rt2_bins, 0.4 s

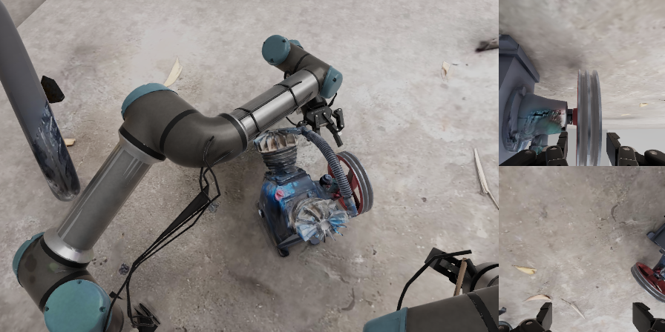R 373 -316 429, 50 -2 -87, 3 100 -1, 87. L 693 31 151, -52 -78 -34, 83 -55 0, 46. Camera 37 -134 1011, 46 31 -83, 55 -83 0

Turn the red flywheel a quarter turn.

0 128 128 128 128 128 128 1 127 124 126 128 128 126 96
